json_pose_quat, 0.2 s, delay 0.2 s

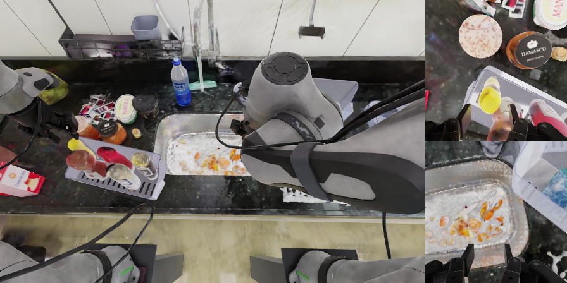R 391 -113 310, 21 -3 -98, -17 -99 -1, 44. L 366 464 334, -1 -1 -100, 25 -97 1, 54. Camera 74 -3 863, 47 2 -88, 2 -100 -1
{"right": {"position": [0.391, -0.113, 0.310], "rotation": [0.006, 0.991, -0.086, 0.106], "gripper": 0.044}, "left": {"position": [0.366, 0.464, 0.334], "rotation": [0.006, 0.992, 0.128, -0.007], "gripper": 0.054}}

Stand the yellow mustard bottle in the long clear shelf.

{"left": {"position": [0.363, 0.464, 0.414], "rotation": [0.002, 0.991, 0.135, 0.001], "gripper": 0.053}}
